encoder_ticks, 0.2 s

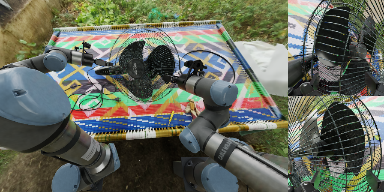R joints -50 -72 -141 -6 81 37, 470 -147 265, 70 36 -62, 13 -91 -39, 88. L joints -63 -106 -102 -86 31 77, 609 209 225, 21 -86 -47, -68 -48 56, 88. Camera 87 -5 754, 48 0 -88, 0 -100 0
1478,1234,439,1980,2966,2470,88,1337,846,884,1074,2400,2921,88

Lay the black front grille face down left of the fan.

1539,1302,451,1891,2918,2507,87,1354,894,867,1039,2410,2929,88
